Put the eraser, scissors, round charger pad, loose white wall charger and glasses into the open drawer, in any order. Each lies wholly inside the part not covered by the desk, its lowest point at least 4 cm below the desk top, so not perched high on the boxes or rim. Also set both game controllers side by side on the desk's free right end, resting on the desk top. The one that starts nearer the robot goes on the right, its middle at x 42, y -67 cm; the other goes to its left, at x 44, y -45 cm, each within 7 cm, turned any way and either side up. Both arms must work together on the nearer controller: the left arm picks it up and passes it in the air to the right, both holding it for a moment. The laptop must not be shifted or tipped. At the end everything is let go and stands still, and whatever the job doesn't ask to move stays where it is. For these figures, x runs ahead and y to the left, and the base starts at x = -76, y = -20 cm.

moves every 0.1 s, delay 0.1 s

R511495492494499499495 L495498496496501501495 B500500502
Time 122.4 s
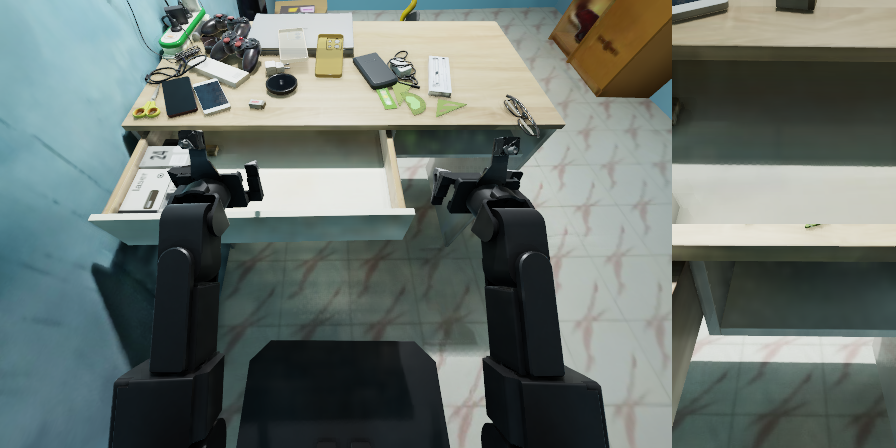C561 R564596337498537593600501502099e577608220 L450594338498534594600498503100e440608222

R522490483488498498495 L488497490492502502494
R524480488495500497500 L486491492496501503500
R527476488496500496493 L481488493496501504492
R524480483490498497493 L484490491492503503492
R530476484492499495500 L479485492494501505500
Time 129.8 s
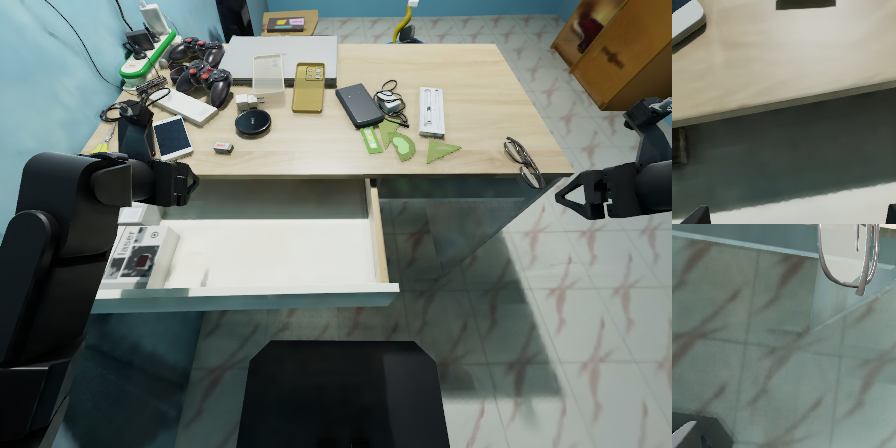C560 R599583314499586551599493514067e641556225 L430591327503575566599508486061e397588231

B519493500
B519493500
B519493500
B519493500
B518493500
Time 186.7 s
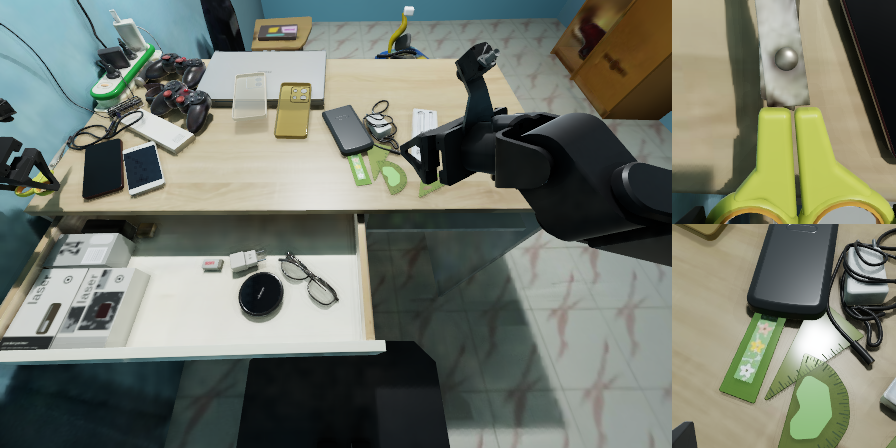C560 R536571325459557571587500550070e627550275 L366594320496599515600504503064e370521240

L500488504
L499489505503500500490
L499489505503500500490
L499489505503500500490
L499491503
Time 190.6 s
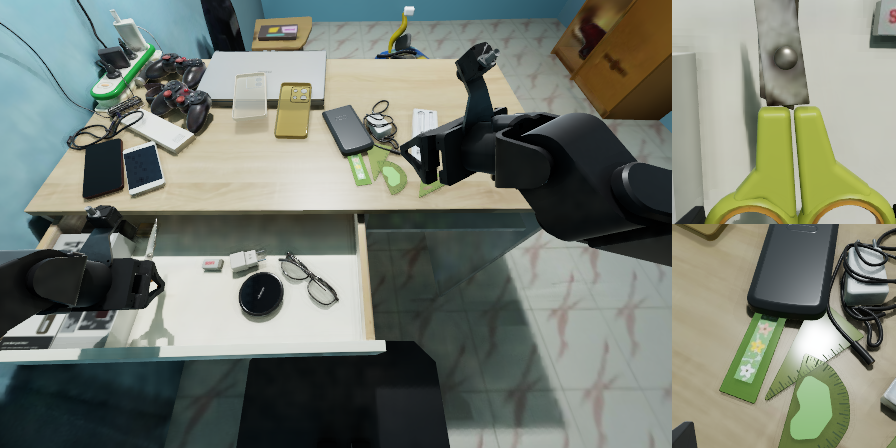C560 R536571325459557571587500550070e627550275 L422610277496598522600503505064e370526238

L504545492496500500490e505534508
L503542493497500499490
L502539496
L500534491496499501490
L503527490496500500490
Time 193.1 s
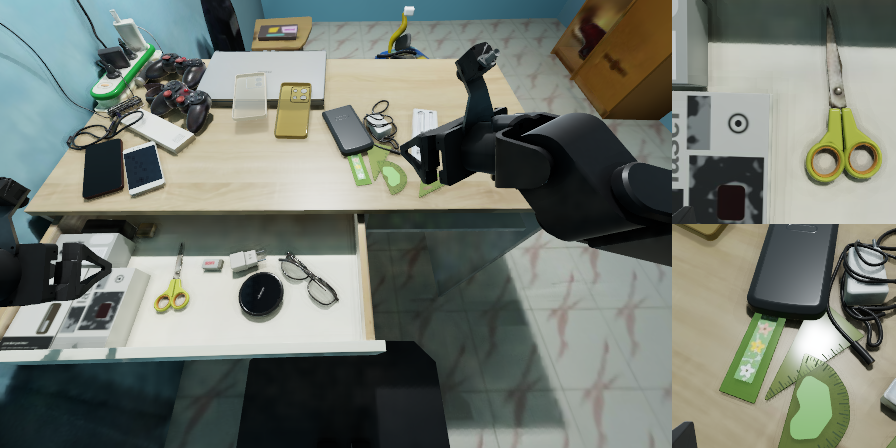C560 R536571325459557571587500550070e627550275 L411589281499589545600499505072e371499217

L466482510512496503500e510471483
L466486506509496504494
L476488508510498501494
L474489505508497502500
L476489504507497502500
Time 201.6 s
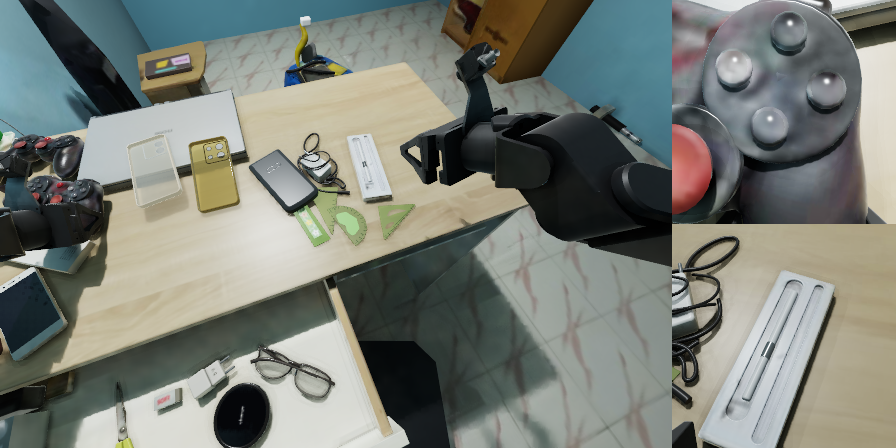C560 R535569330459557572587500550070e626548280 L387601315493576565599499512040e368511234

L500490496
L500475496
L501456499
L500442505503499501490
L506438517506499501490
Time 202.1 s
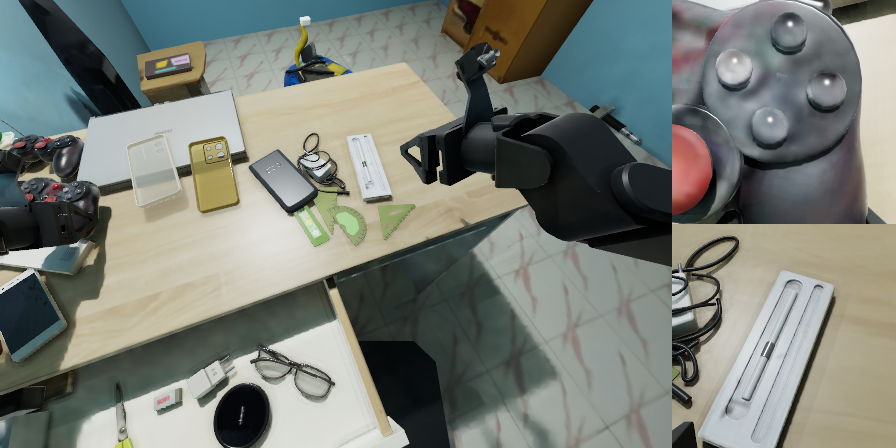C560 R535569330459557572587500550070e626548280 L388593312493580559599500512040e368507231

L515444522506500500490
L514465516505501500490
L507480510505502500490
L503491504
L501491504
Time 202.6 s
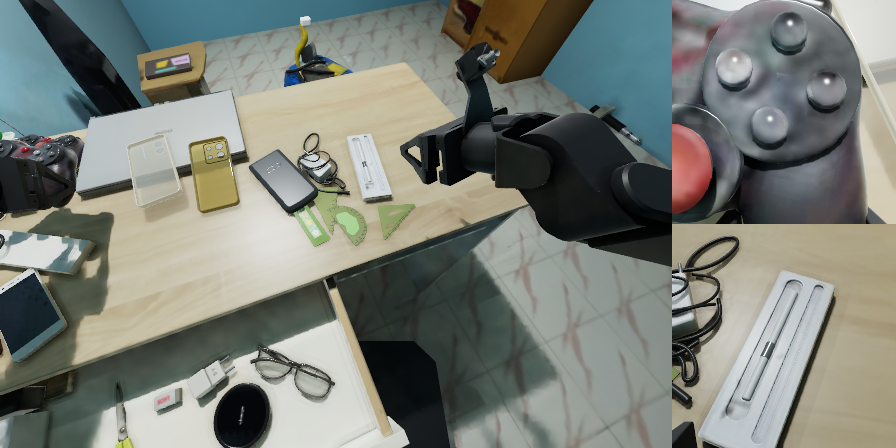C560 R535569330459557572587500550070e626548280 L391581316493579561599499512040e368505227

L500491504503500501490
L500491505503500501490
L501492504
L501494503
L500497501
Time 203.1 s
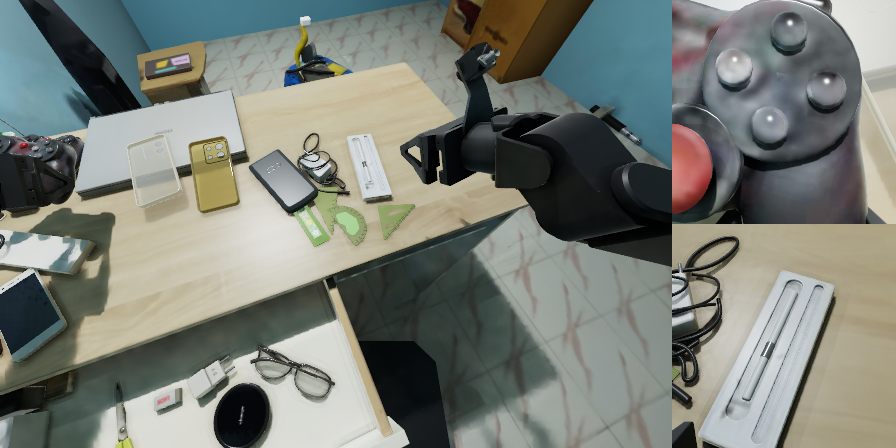C560 R535569330459557572587500550070e626548280 L392579317493578562599500512040e368505227

L499498501
hold
hold
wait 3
R493499502501502506500 L512494506498501494490
R487498503502504511500 L525488512495503488490
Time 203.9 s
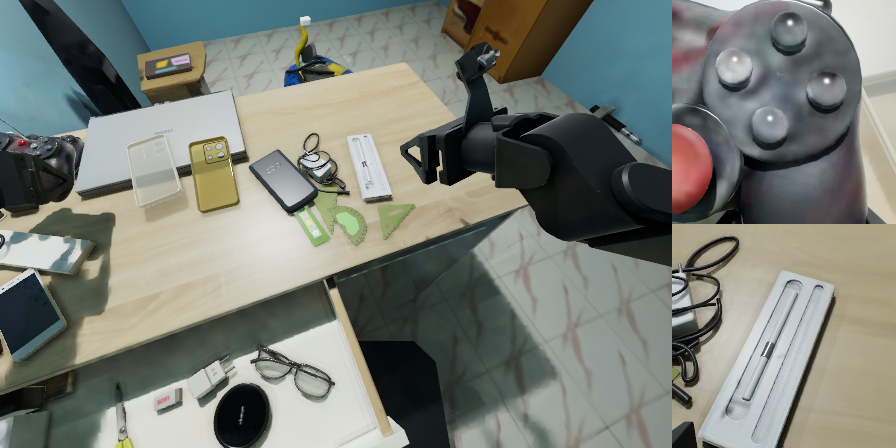C560 R535568331459555573588501548070e625550280 L393578317494579560599498512040e368506228

R479501502501504514500 L532483520497504485490
R477501502501504515500 L532485521497503484490
R483501502500504512500 L521489515497502488490
R485502504500505511500 L521488516497502488490
R484500506501506513500 L525487516494502486490
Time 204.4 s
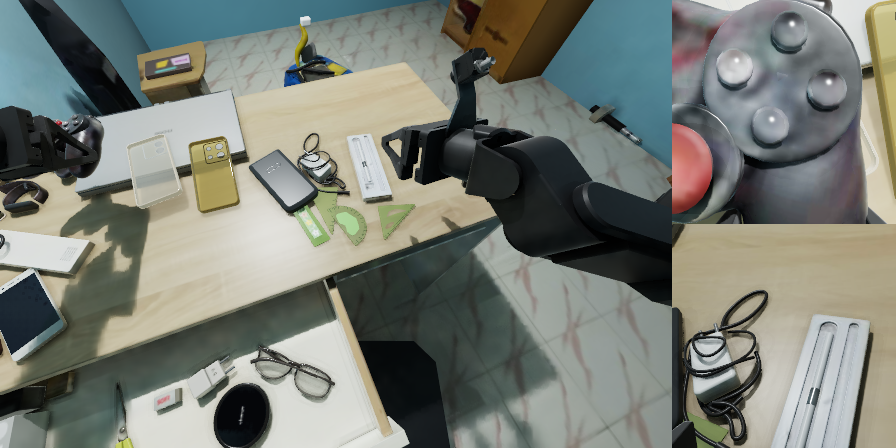C560 R527567332454542579589519542071e617562280 L408571324518583553596474507040e368511232

R483502504500504511500 L524488518497502488490
R484502503500504511500e478532493 L525487518497502488490
R485500506501505513500e476534491 L525488515494502486490
R485502505501505512500 L524487517497502488490
R485503505500505511500 L524488517497502488490
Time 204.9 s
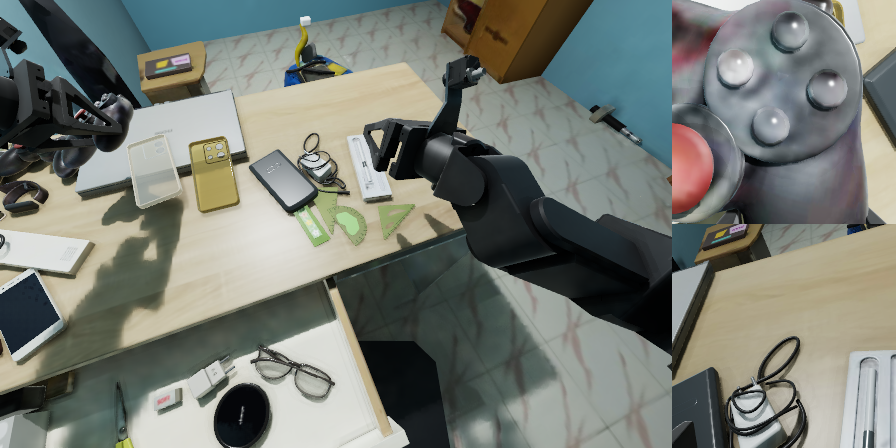C560 R519566334453530583586536536071e607576278 L421564331538581545589455505040e368518241

R484500506501506513500 L526487516495502485490
R484503504500504512500 L523488517496502488490
R484504504500504512500 L524487517496503488490e507524524
R486502506500506513500 L527486516495503485490e509528526
R484504504499504511500 L527491516496502486490
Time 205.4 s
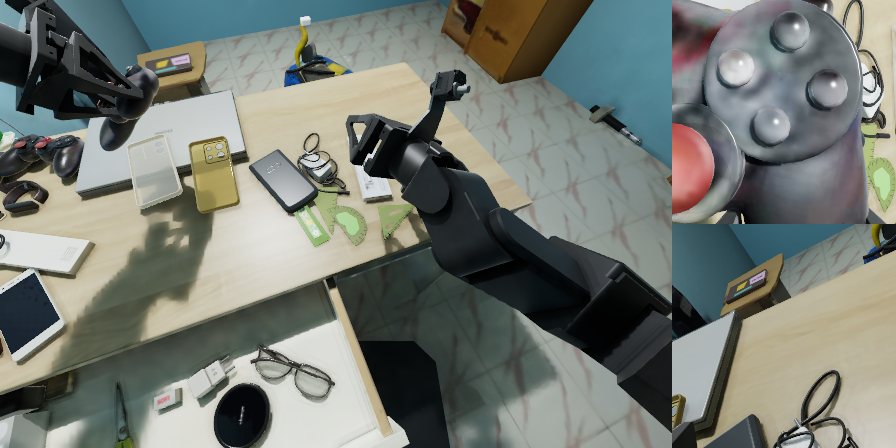C560 R512565336456516589579553530071e595587273 L434553339557572539577437503040e371525252

R484503504500504511500 L526500511492503487490
R486503507500506513500 L527495513492503485490
R485505505499504511500 L524493514494502487490e515530526
R484505504499504511500 L526488515495502487490e518533528
R486503506500506513500e466520480 L530486516495503484490
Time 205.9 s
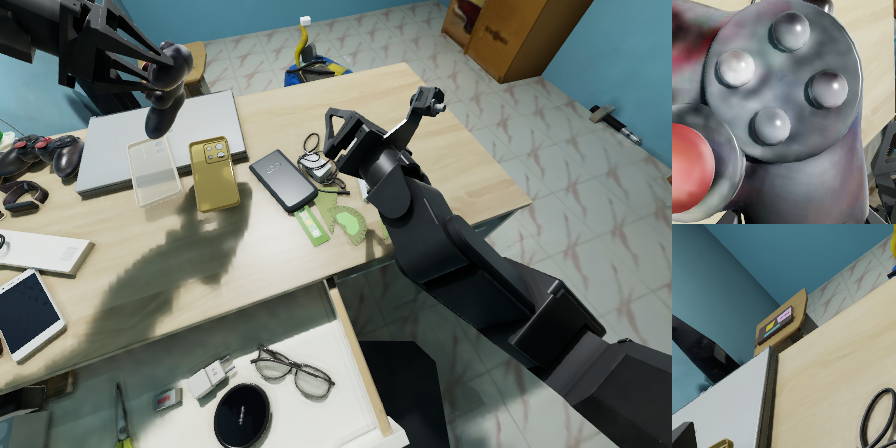C560 R505564338461504592570566527071e581597267 L446546344573561531563422506040e377536264

R484505504499504512500 L526499511493504487490
R484507504499504511500 L525496513493503487490e523529525
R487504507500506512500 L527490514493503485490e528533528
R486506506499505511500 L530490515496503485490
R483506504499504512500 L529499510492504486490
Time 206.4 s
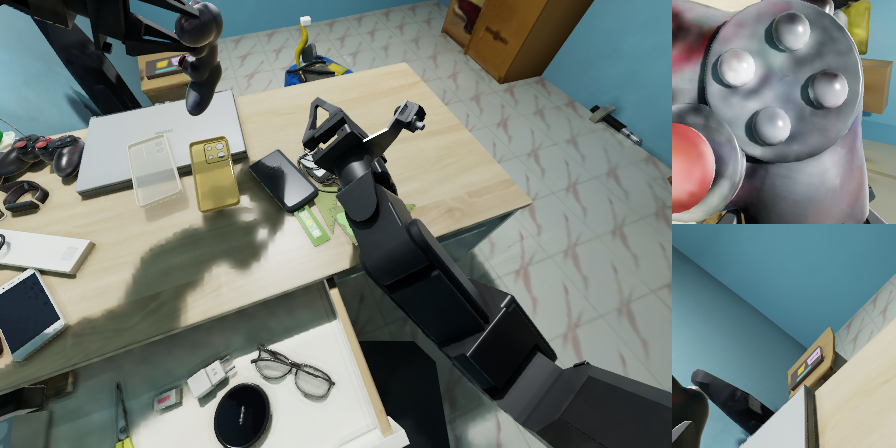C560 R498563339468493595556579525071e567603259 L460540351587546520545411510040e388547277

R485505506500505513500 L527495513491503485490
R485507505498504511500 L524495513493503487490e531524523
R484507505498504510500 L528492513494504487490e536525524
R487505506500505511500e482500498 L529489512494503485490
R485507505499503511500e485499501 L525496511493504487490
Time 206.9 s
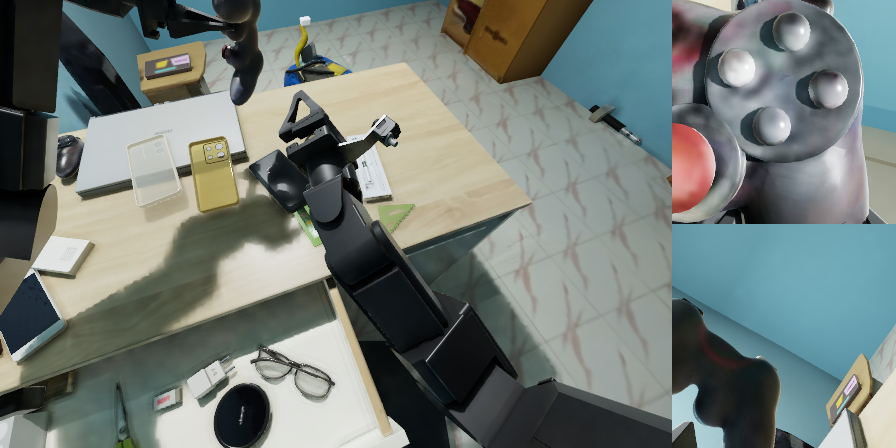C560 R492562341480484597539589523071e555605254 L472535356595529512526405519040e400555287

R489506504499501504500 L515497507496503492490
R488503502499501504500 L512495507497502493490e519510510
R489499502501502506500 L513492506497502493490e520510511
R488502502500501506500e496497510 L517493506497502492490
R491506502498500504500e502496512 L514496503497503494490
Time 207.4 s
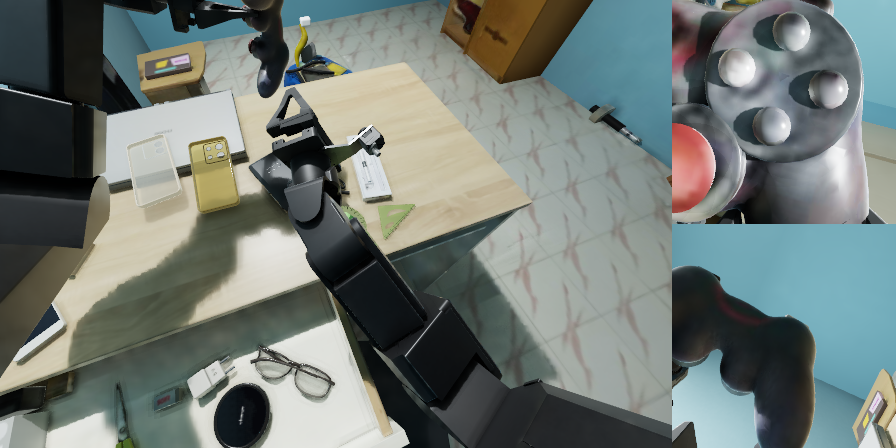C560 R489563342487482597529593521071e550605255 L478533360598518508516404523040e409559292

R491501502501499500500 L509496503498502495490
R496501503501501501500 L509495503498502495490
R494504502500501502500e503497511 L510495502498502495490
R494503502e504496513 L511496503498502495490
R492498502502499500500 L510496502499502495490
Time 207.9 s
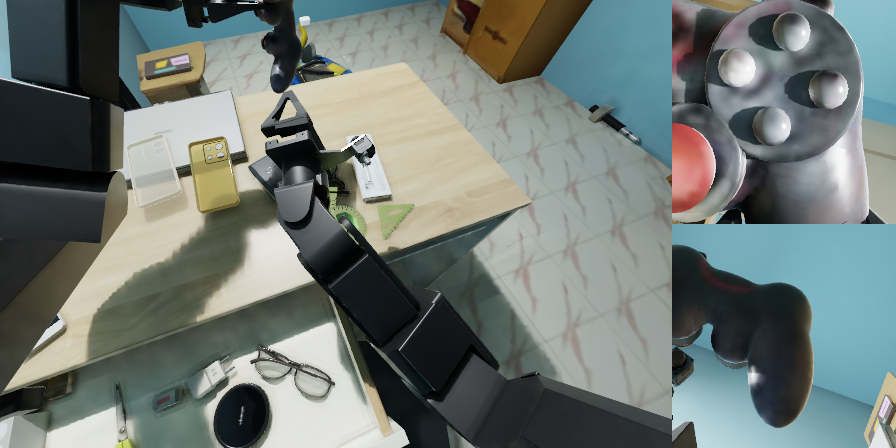C560 R485563342488481597526594522071e550604257 L481531361599513507511404526040e413560295

R499502503 L507498501499502497490
R498505502e504499505 L505499499e508504503
R499504501e504499505 L504499500e507503503
R498501501 L506498500
R500502502 L505500498500502498490
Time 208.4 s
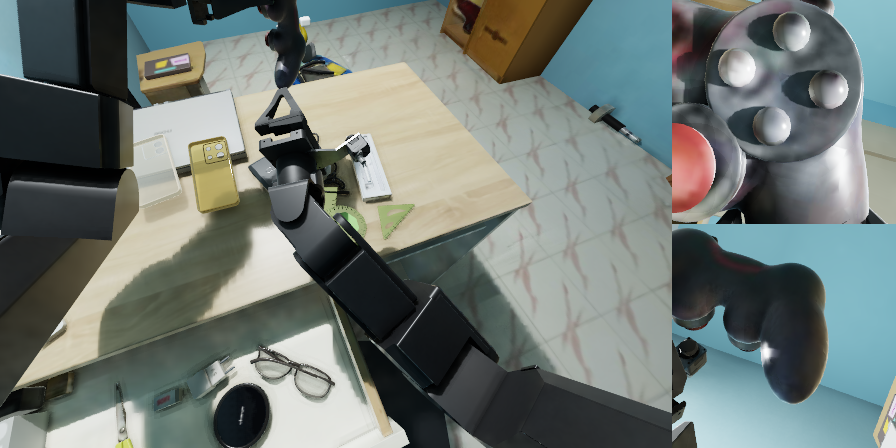C560 R485563342489480597525594523071e550603259 L482531362599512507510404526040e415560296

R500502502 L505500498
R500502501 L504502499
L503502499
L501502500
L500502500
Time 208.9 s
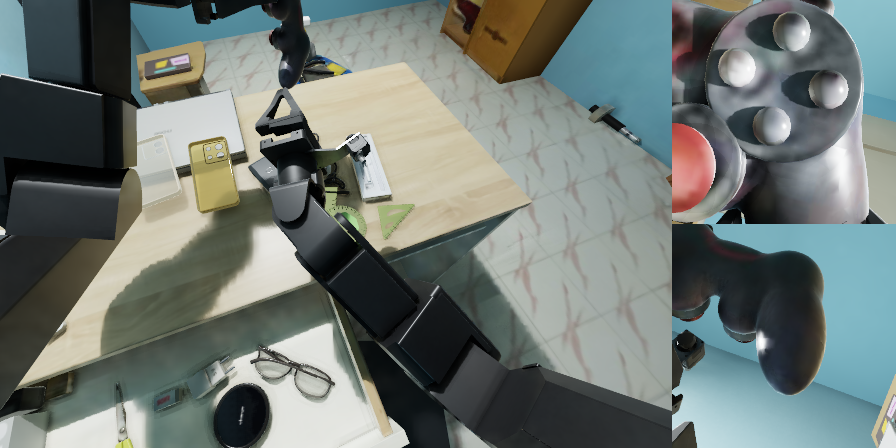C560 R485563343488479597525594523071e550603261 L483530362599510506509404526040e416561296

L500502500
hold
L500502500
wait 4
R496497514
R492494527
R492492530
R493491525e496487526
R492494520e499487525
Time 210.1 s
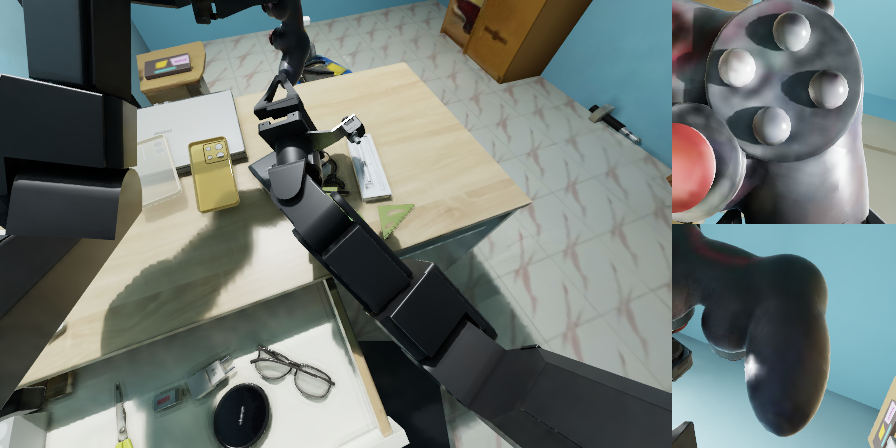C560 R483562353488481597525594521071e550599268 L483530362599510506508404526040e416561296

R493491517
R495497513
R496500510
R497497509e504491514
R497495508e505490516
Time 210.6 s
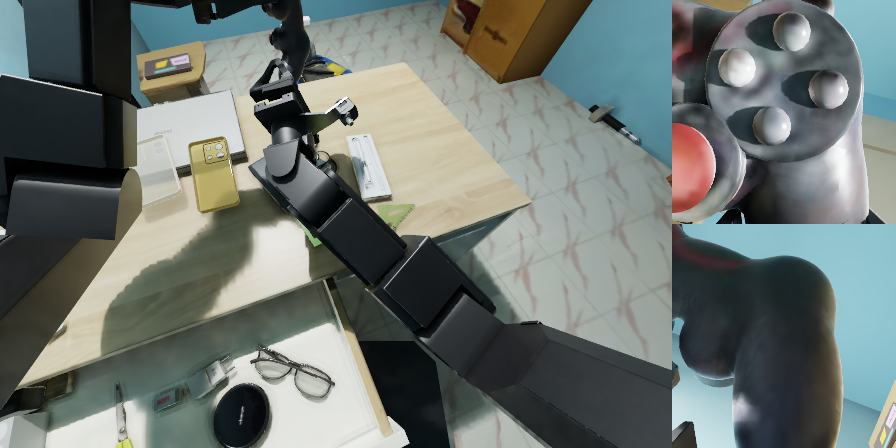C560 R481561359489482598525595521071e550595276 L483530362599510506508404526040e416561296

R497493507503499498500
R500501507
R499503507
R499500505
R499498503500500501460e505494509
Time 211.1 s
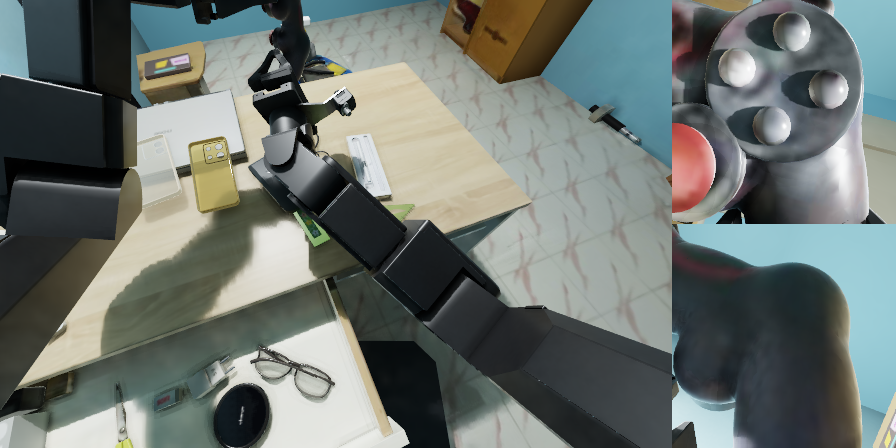C560 R481559362488479597527593523071e551592281 L483530362599510506508404526040e416561296

R499498501500500501460e505495507
R500497500502499499460
R501500499500500500472
R502500500500500500472
R502499500501500500472
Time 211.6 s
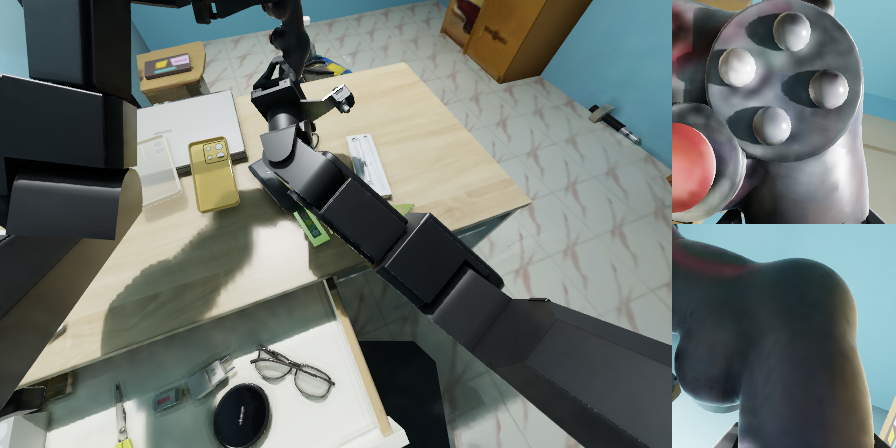C560 R480559363487480597526594523037e552590283 L483530362599510506508404525040e416561296

hold
hold
hold
hold
L500501500499500500522
L500501500499500500522
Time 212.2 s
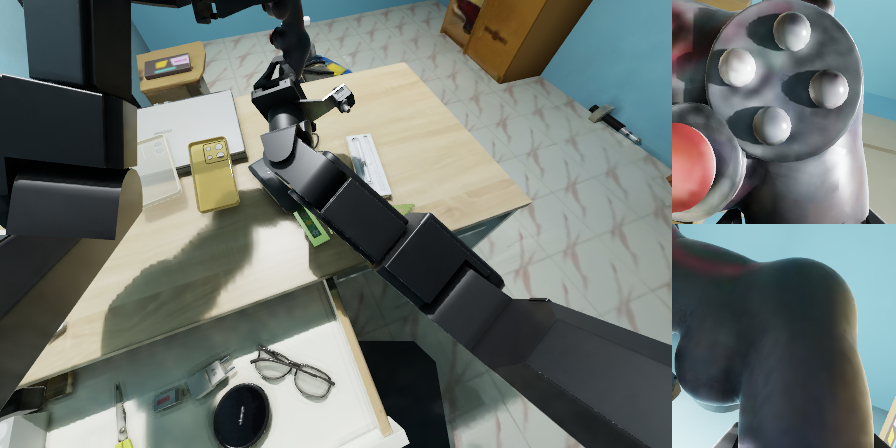C560 R480559363487479597526594524036e552590283 L483530362599510506508404526041e416561296

L500501500500500500519
R498498499
R497497499
R497497499
R498498499
R509497500 L485499499
R519495501499500500490 L470498498
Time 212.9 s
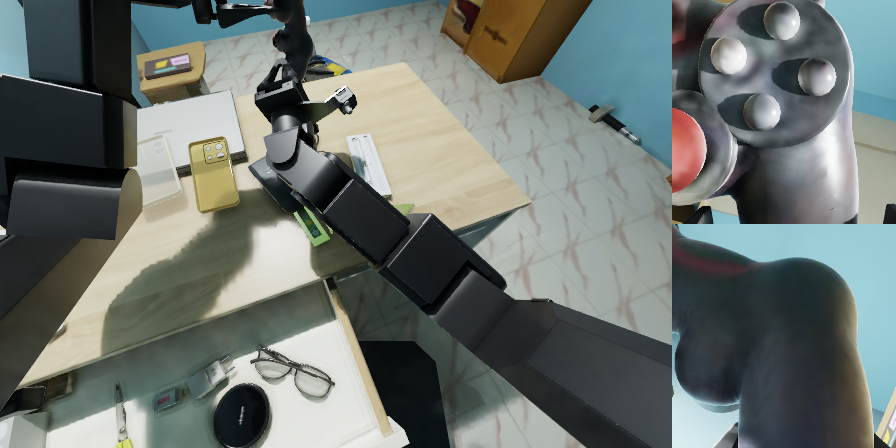C560 R481559363487480597527593523036e554590283 L483530361600509504508404525060e415560295

R519493501 L470500502
R523497506499501497490 L464503503498495504500
R522501509497499494490e525492510 L464503500498495506500
R525498510498500494490e528490511 L460503501498494507500
R525494513499500491490 L459506501497492510505
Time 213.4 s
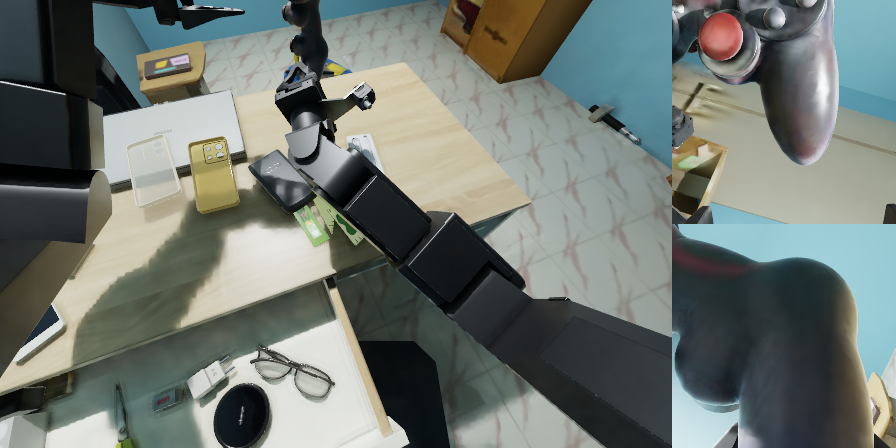C560 R492562366487487598536592517036e561589284 L467531360599514508511405528060e407557291

R517495511497498491490 L462510501496490513505
R512495508499499494490 L472507499498493511500
R516496510499499492490 L472506498498493512500
R517502512496498489490 L469509499497491514500e474477485
R523500515496499488490 L462510498497489516506e471473481
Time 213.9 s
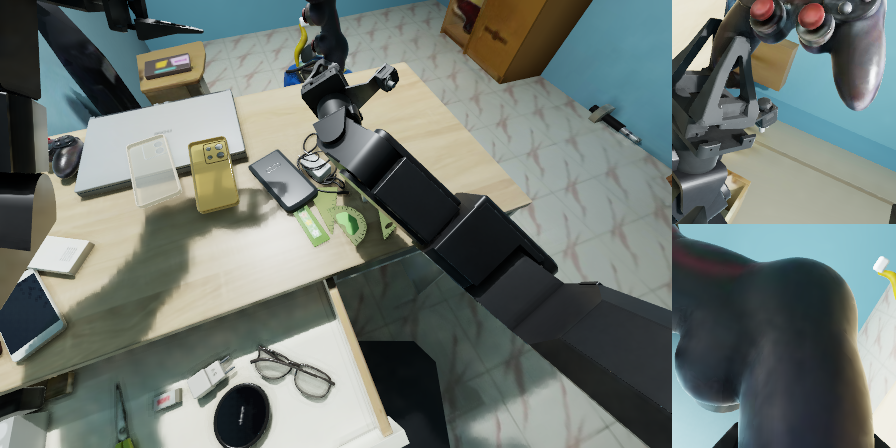C560 R499565371483498598551586511036e571584289 L454537361593532518524411539064e396551285

R525500516496500488490 L457511497495489517506
R522500515496499488490 L462511497496490517506
R521502515496498487490 L464511498496490516500
R524503517496499487490 L462511497496489516505
R526505519495500487490e518479511 L460510498496489516500
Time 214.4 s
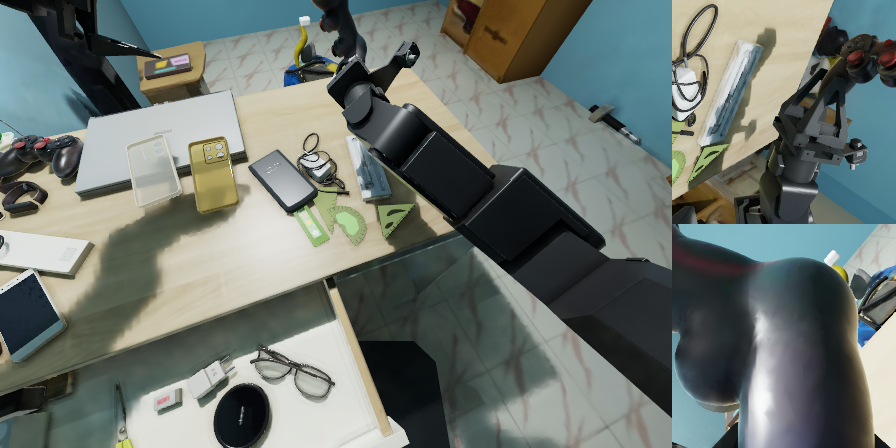C560 R510568378481511598568573505036e582574295 L435545360576558530537424553073e386540278

R526507519495501486490 L462510497495490516505e483471486
R527506519496501486490 L461510497495489516500e485470487
R528504520496500486490 L458511496495489517505
R531503521496502485490 L458513497495489516500
R531504521496502485490 L460513497495489515505
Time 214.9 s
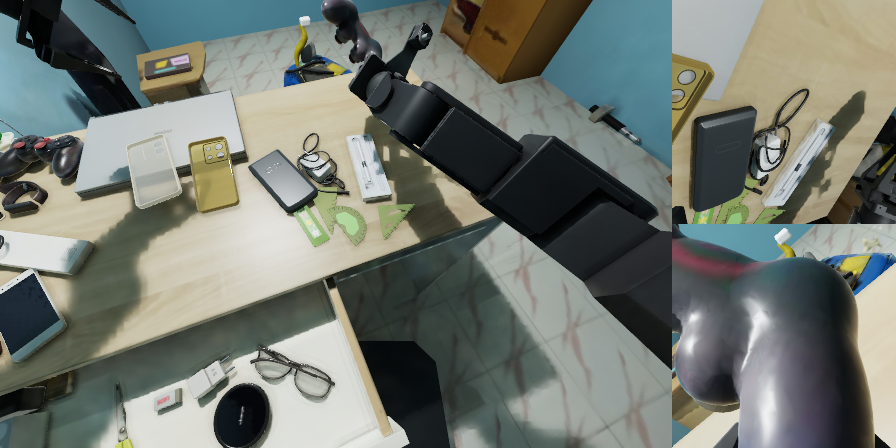C560 R521573386484527595583555499036e589563300 L419553359552578534546441566079e381530274

R528505520496501486490 L458511497495488515500
R530504520496501486490 L457511497494488515505
R531504521496501485490 L457511497495489516500e496480496
R532503521497501485490 L457511497495489516505e497481497
R532503521496501485490e504478507 L456510494494488515500
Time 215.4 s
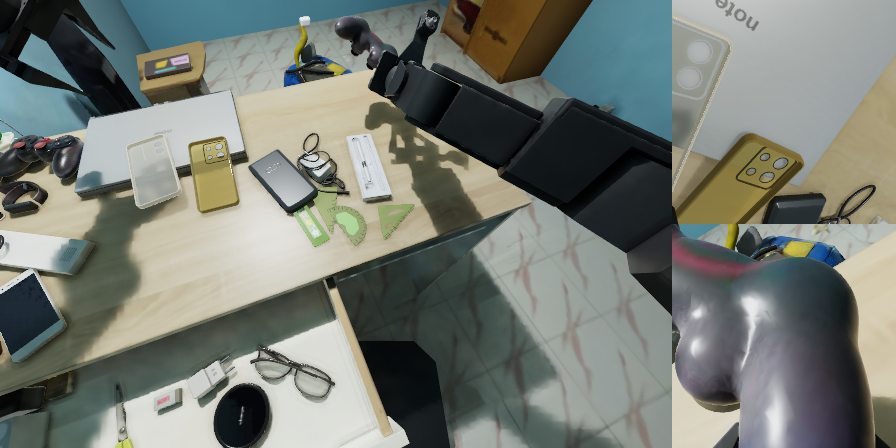C560 R531578393489539591594534497036e593551304 L402560358524592532546460579086e380524274

R532504521496502485490 L455511496495487515500
R532506520496503487490 L458512495494488514500
R533505521496502486490 L458512495494488515506
R535504521496502486490 L459511497495489515506
R536510521496502486490 L463511498495489514506
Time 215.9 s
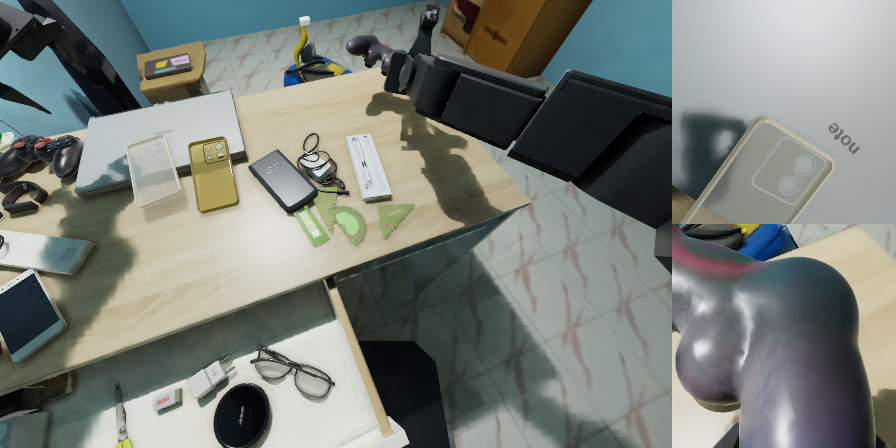C560 R541583400498550586599511496036e592543307 L382567356493597524537480591092e382520276

R534518520497502486490 L465512499494489515500
R527526515498503490490 L467511500494490515500
R517530510498503494490 L465511499494490514500
R502528505 L467510499495490513505
R496527501 L469508499496490513505
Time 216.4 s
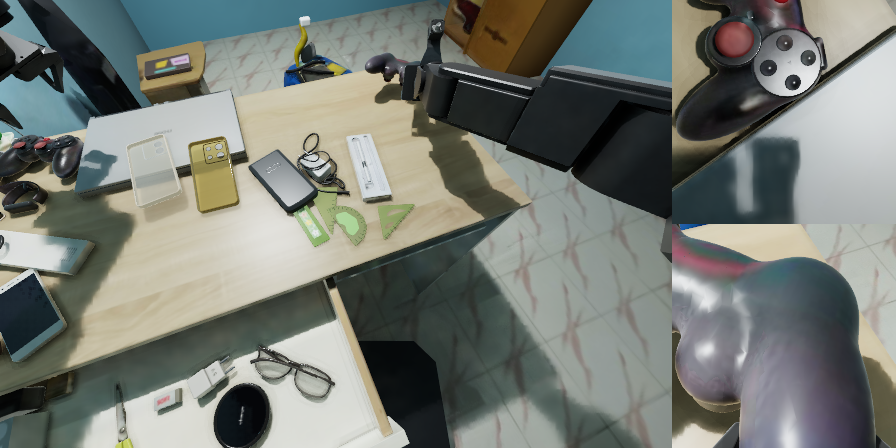C560 R552594406507553584600496494036e590541309 L365574356465593511523497597097e386520282

R498520500 L478515500497494507500
R501514501e495512498 L485523500498498502500
R501505502501500500522e497508499 L491519497
R499501502500501502522 L497512495
R498499502500501501519 L500503499
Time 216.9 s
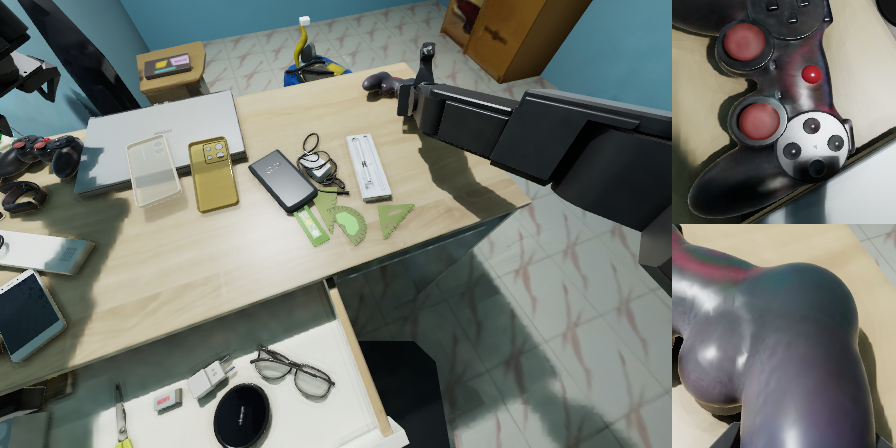C560 R552601406507553584600494495054e587546308 L358579356459591508518500598099e388523285

R498499502 L500502500
R498499502 L500502500
R498499502 L500502500
R499499501 L500502500
R499489490 L501502500
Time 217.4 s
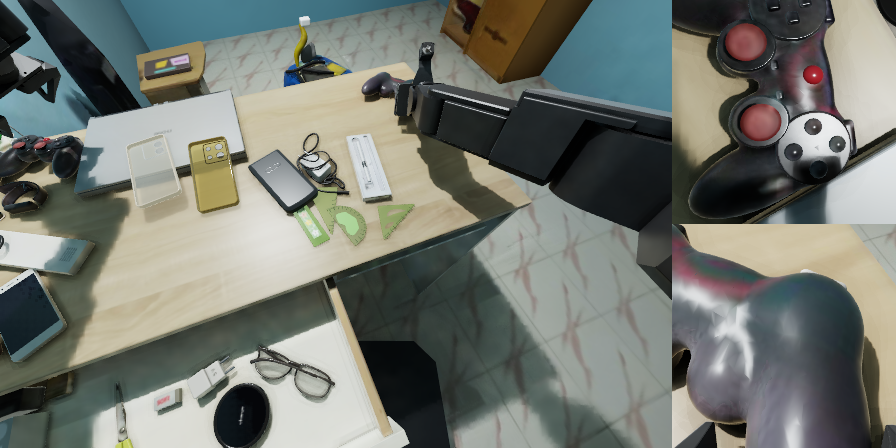C560 R551601406507554584600495495057e588546308 L358579356459591508518500598099e388523285

R498479478 L501502500
R492480482501497501500 L501502500
R498478483502497500500 L500502499
R501478481
R500474480
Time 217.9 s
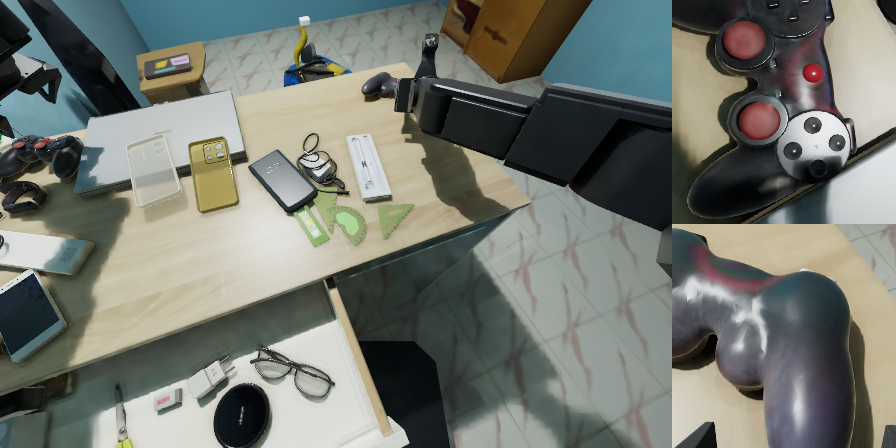C560 R550593398508554584600497493057e593543307 L358579356459591507518500598099e388523285

R500481487
R499486489
R502489489
R504487491
R505488493
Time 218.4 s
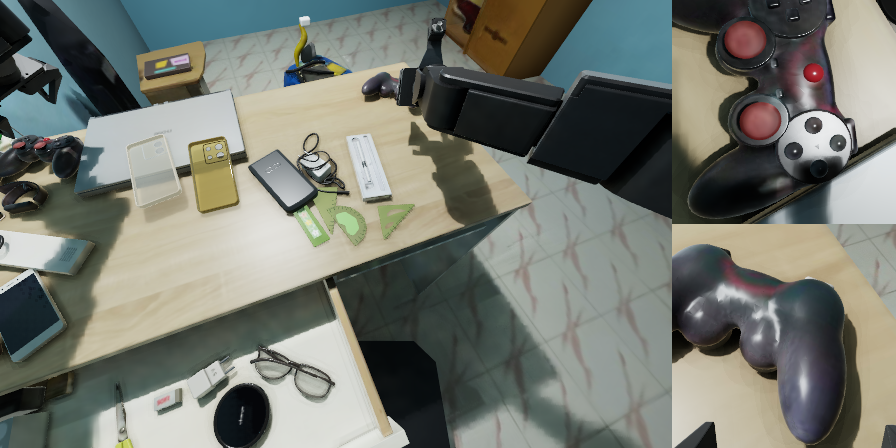C560 R548585393507553584600497494057e597540306 L358579356459591507518500598099e388523285

R505491493
R505494493
R505493494e508501496
R506493495e508500496 Le500506499
R505495493 Le500506499
